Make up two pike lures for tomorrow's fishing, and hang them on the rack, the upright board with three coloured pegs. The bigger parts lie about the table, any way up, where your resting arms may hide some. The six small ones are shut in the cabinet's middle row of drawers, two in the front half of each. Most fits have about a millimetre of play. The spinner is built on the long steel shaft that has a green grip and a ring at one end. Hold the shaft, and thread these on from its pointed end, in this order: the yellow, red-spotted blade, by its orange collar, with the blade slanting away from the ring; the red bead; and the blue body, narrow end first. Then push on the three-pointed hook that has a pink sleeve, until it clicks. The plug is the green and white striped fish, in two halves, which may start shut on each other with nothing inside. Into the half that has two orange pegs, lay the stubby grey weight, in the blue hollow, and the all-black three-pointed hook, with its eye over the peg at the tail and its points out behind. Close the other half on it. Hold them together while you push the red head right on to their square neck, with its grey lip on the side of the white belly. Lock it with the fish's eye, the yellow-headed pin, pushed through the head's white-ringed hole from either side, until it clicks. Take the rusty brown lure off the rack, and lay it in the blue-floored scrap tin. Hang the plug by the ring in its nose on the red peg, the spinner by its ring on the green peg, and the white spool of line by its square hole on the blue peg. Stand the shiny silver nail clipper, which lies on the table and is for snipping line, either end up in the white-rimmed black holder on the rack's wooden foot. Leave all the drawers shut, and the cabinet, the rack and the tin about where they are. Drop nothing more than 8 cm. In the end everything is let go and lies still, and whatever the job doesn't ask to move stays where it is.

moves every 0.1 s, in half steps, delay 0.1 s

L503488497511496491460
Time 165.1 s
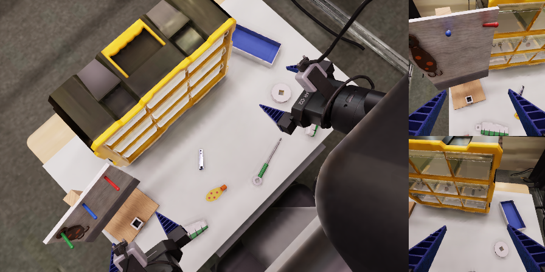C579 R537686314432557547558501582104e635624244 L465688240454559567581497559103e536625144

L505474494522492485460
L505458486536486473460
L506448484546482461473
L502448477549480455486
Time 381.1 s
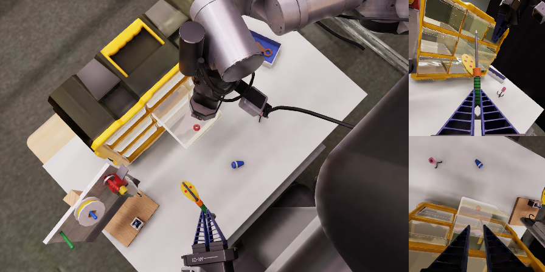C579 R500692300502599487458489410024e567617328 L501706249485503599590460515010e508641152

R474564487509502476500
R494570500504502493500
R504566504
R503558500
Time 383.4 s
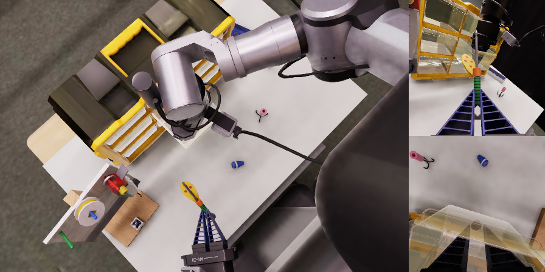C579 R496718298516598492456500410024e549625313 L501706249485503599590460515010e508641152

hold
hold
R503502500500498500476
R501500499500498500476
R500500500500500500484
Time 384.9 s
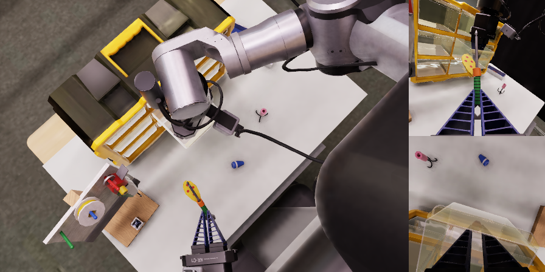C579 R496712299513599494456501410017e552624317 L501706248490504599594469510010e506641152

R489414503504496517490 L503536449492528541490
R494414497499498516490e534494523 L505546450492528541490
R515426463479498511490e542508517 L504544466493522531490
R535440429459498503490 L502538483494518522490
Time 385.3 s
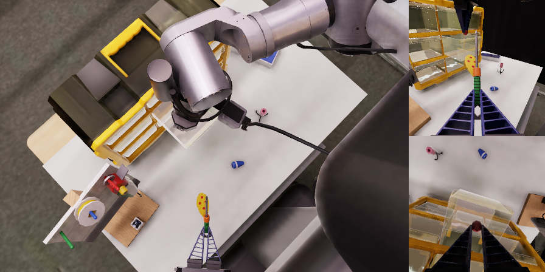C579 R495695298502600494457495410017e559621323 L502713238508508599600498493010e500641152

R543454409455498499490 L503520494496510510490
R539464395453496501490 L501508496
R533482387450496501490 L503502497
R528494387452496499490 L504502498
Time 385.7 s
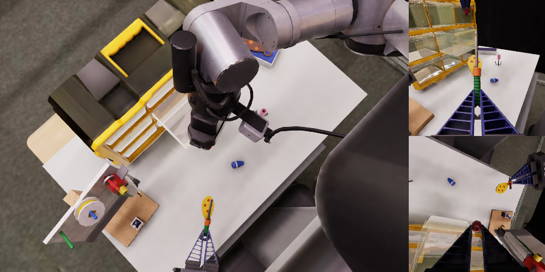C579 R503686278502592461459465416017e567625324 L502716237512511599599504487010e498642154

R518514400455496499490 L504502498
R509528419456496498490 L504502498
R503534446473498497490 L504502498
R497536465489502498490 L504502498
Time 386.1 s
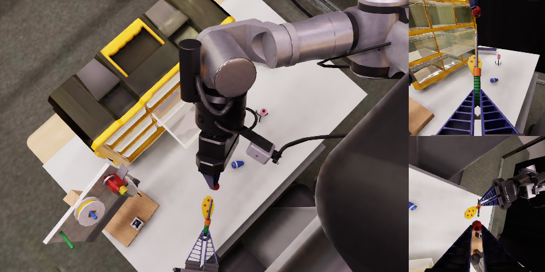C579 R506690259505575434462441429017e571633318 L502717237512511599599504487010e498642154

R498520482 L503502497
R501508496
hold
hold
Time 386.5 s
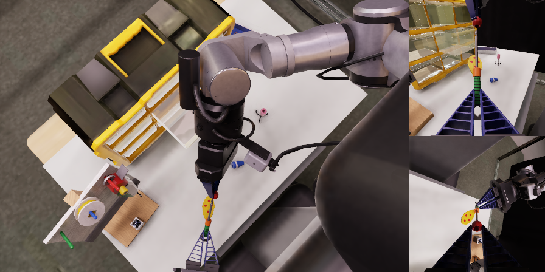C579 R506693255505573432461439431017e571636315 L502717237513511599599504487010e498642154

hold
R498502496
R495506493500498500490
R498508493
R498508496
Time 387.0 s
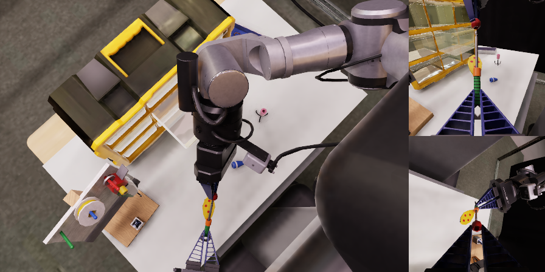C579 R506694255505573432462438431017e570636314 L502717237513511599599504487010e498642154

R500506494
R498506493
R498508493
R500508494
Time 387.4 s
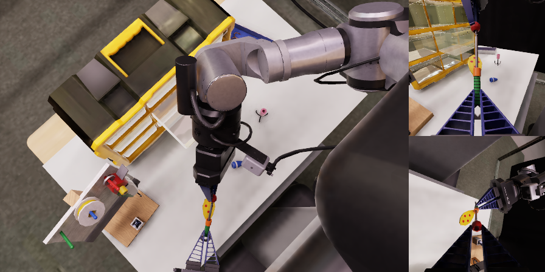C579 R505695253506573432462439431017e570636314 L502717237513511599599504487010e498642154

R501504496
hold
hold
hold
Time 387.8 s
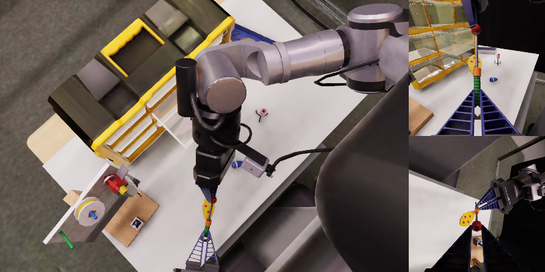C579 R505696253505573432462439431017e570637313 L502717237513511599599504487010e498642154

R500510492500500503490
R498516487
R499516486500502503490
R498514490
R500512492
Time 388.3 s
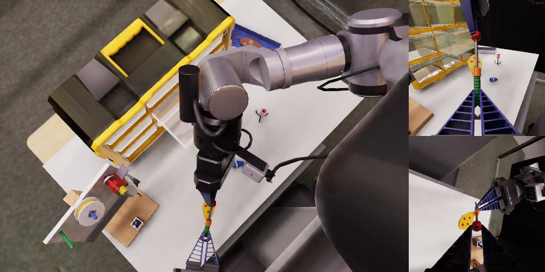C579 R505699251503573432462438431017e570638312 L502717237513511599599504487010e498642154

R498510493
R500508494499500501490
R500508494
R500510494
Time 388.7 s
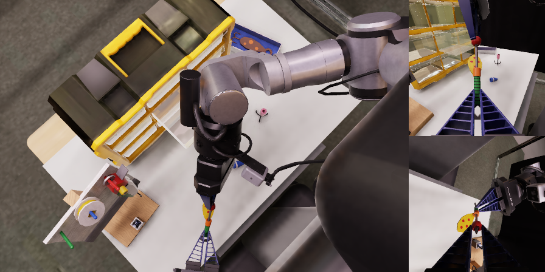C579 R505701249503573432463437431017e570639311 L502717237513511599599504487010e498642154

R500508494
R500504497
hold
hold
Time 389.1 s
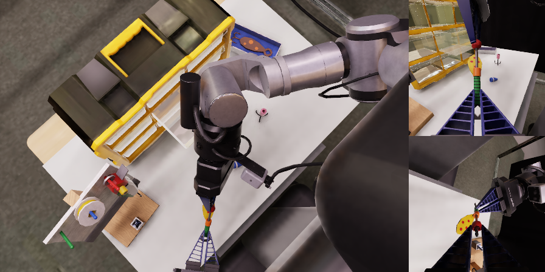C579 R504702248503573432463437432017e570639310 L502717237513511599599504487010e498642154

hold
R500500500500500500514
R500500500500500500509
R500500500500500500506
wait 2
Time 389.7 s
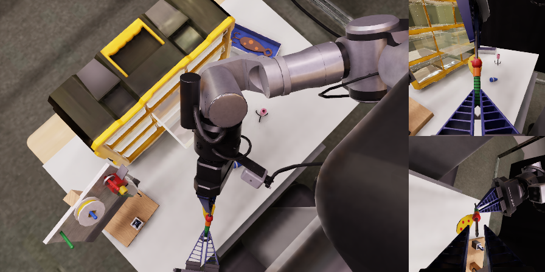C579 R504702248503573432463437432026e570639310 L502717237513511599599504487010e498642154

hold
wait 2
R502482515
R501466531
R506452549503510508500
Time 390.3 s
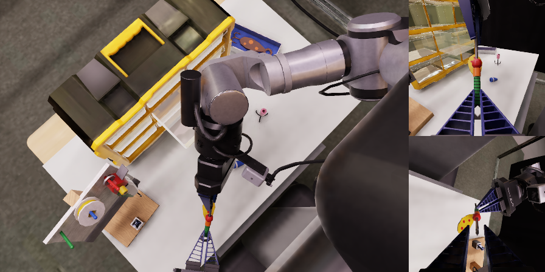C579 R505700250503573432463437432026e573639311 L502717237513511599599504487010e498642154

R517446559505516518500
R530456560510524528500
R535464556513532536500
R542474552516530536500
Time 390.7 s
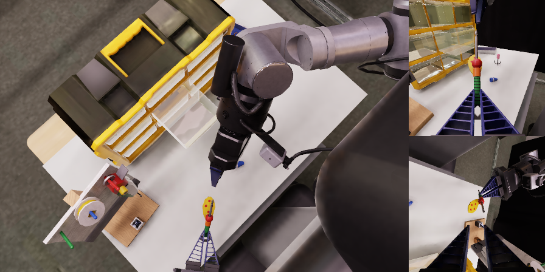C579 R508691263481576438462436433026e591635317 L502717237513511599599504487010e498642154

R540482551519528536500
R535494548521528536500e638472444
R535502548526528534500e624472427
R529510545530526533500
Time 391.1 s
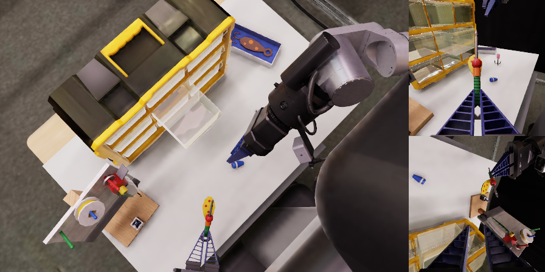C579 R515689276448574458466437430026e620629309 L502717237513511599599504487010e498642154

R526520543532522530500
R520528537535520530500
R514538538538520529500
R504548531542516528500
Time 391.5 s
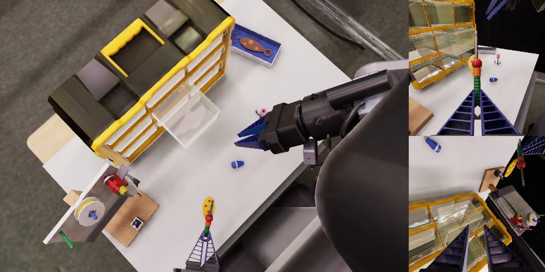C579 R518693286425565488469450419026e636627290 L502717237513511599599504487010e498642154

R497554527545514525500
R482560516549510523500
R468564508555506523500
R452560496549502520500
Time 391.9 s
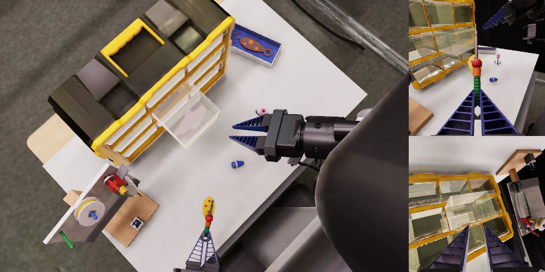C579 R514702291413547516470477407026e632635269 L502717237513511599599504487010e498642154

R443554488546498518500
R452534502529496510500
R465520517510498501500
R463504534
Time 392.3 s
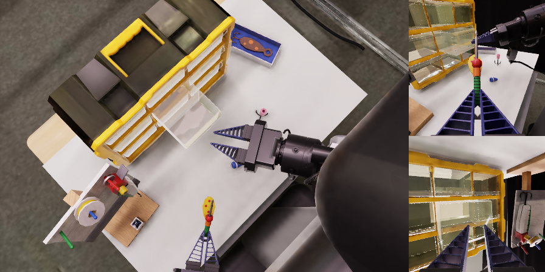C579 R504710291409532525473499404026e617645262 L502717237513511599599504487010e498642154

R461500540
R456500552
R446498559
R443498562
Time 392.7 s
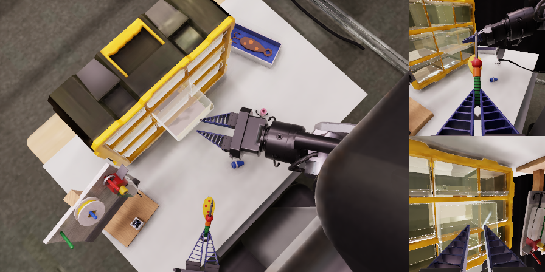C579 R495711299408531525474501404026e610649268 L502717237513511599599504487010e498642154

R445498560
R458498546
R470498532
R478500524
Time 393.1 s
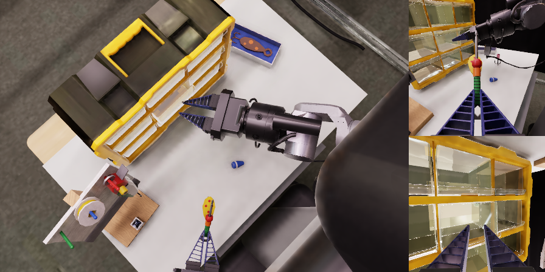C579 R486711309408531525474501404026e602651276 L502717237513511599599504487010e498642154

R483500522
R491500513
R496500507
R499500504
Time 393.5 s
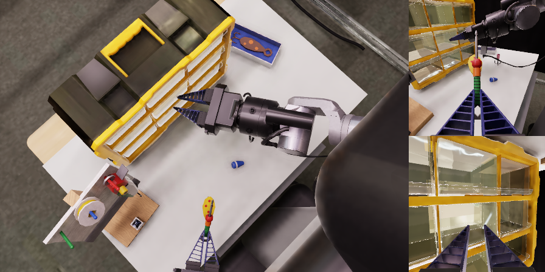C579 R483711312408531525474501404026e600652278 L502717237513511599599504487010e498642154

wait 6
R516500485500500500506
R531500469500500500506
R561494477499494483500
R580482495500486467500
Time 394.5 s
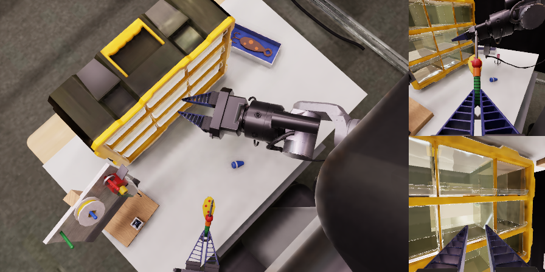C579 R488711309409534525474501404031e604650277 L502717237513511599599504487010e498642154

R586476498500482462500
R586484486498480458500
R584500476499480456500
R581510468501480455500
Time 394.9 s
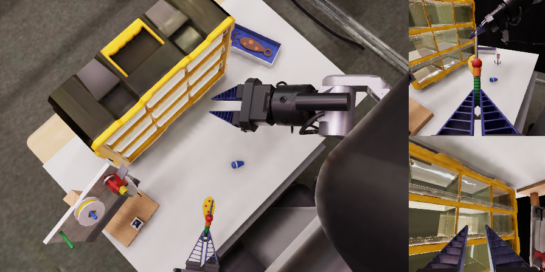C579 R507710309422561515486506401031e623640289 L502717237513511599599504487010e498642154

R572526457499480453500
R563532452499480456500
R551544444499480456500
R544552440498480455500
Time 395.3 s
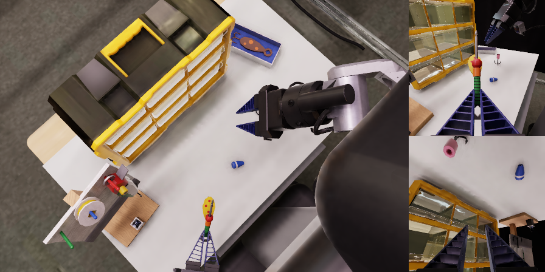C579 R523717301447584505503508400031e624633299 L502717237513511599599504487010e498642154

R524558435498480455500
R513566436499480453500
R494568435499480456500
R482570440500482459500
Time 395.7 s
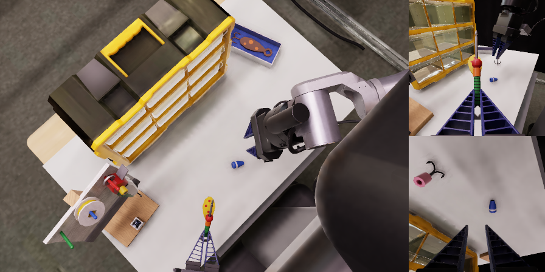C579 R528730288479598499519503402031e609641301 L502717237513511599599504487010e498642154

R477556454500486467500
R479544470500490476500
R491524489501496487500e457512479
R501508499e491506486
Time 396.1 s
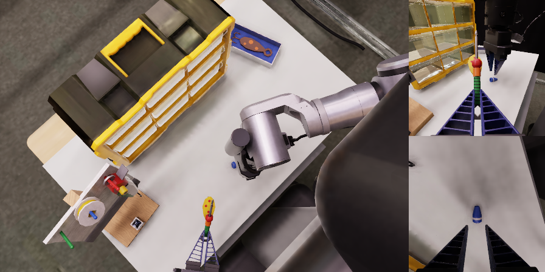C579 R523740279499600497527498404031e589648297 L502717237513511599599504487010e498642154

R504502501
hold
hold
hold
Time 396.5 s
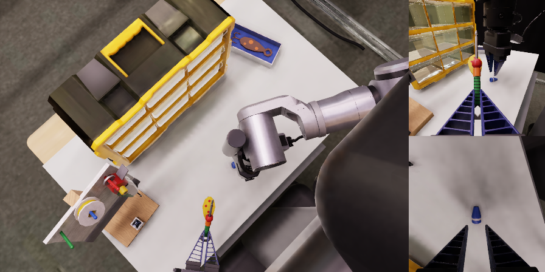C579 R523741279500600497527497404031e588649296 L502717237513511599599504487010e498642154

hold
R501514501
R501524499
R501524499
R501516499
R501514499
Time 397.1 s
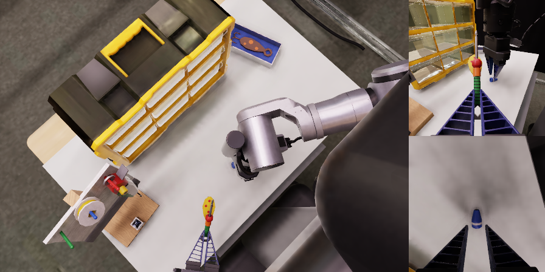C579 R523745279501600498527497404031e587649295 L502717237513511599599504487010e498642154

R499514499
R499512499
R500510500
R500512500
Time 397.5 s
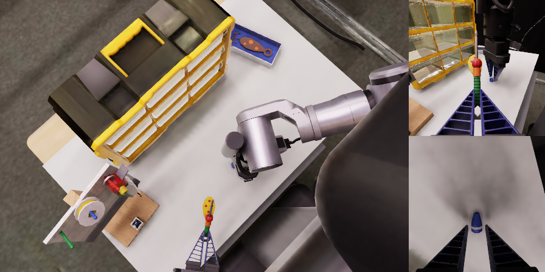C579 R523747279501600497527497404031e586649294 L502717237513511599599504487010e498642154

R500512500
R499506499
hold
hold
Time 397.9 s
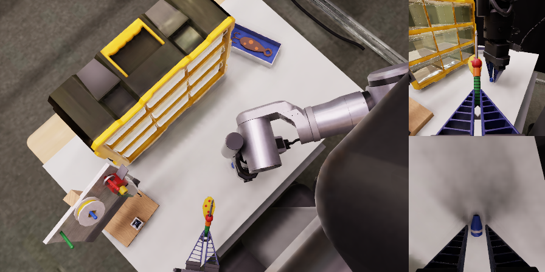C579 R523749278501600497527497404031e585650294 L502717237513511599599504487010e498642154

hold
hold
R500500500501500499469
R500500500501500499469
R500500500500500500482
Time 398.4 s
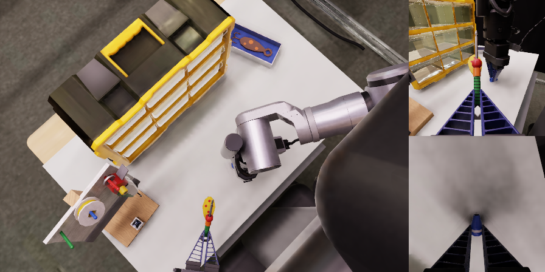C579 R523749278501600498527498404019e585650294 L502717237513511599599504487010e497642154

R501502501500500500482
R501500501500500500482
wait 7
R503478497 L496484510500498489490
R504454496497502503490 L491466519498496476490
R514436470488508522490 L478456545499496466490
R529428448480514539490 L469452566498496460490
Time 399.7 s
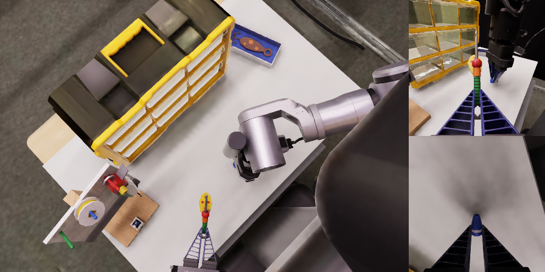C579 R524743277498600496526497403019e591648295 L501713240512511599599491489010e495640152

R519404447474520544490 L460454582500496467491
R493382461471522544490 L460462582500496473491
R462374482472522542490 L469474566501498484491
R452374494473522538490e561466496 L478482548
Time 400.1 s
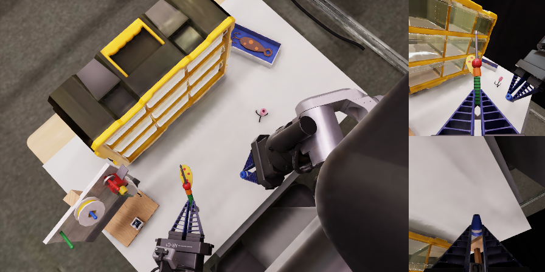C579 R525722269466592481514485402019e616641296 L493705256511510599595469492010e488638153

R435376509475522537490e538474500 L490492523
R431382516472520534490 L496496507
R422390526472520534490
R417396535473522532490
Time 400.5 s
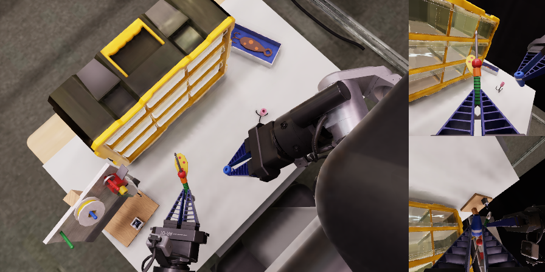C579 R512697269440574470506466406019e623636298 L491703260512509599594468492010e486639155

R408406541469524534490
R401416545468526535490
R408452554468526535490e465518509
R413476553468526535490
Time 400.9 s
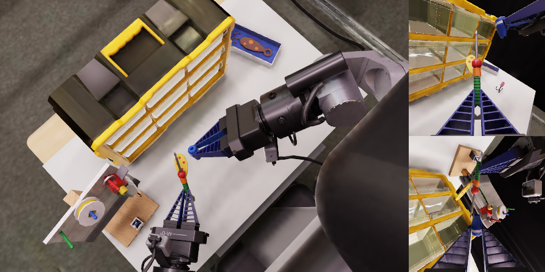C579 R492677277418547467502445416018e619637301 L491703260511509599594468492010e485639155

R450514530480518519490
R482534499490508507490
R497526492
R500510500
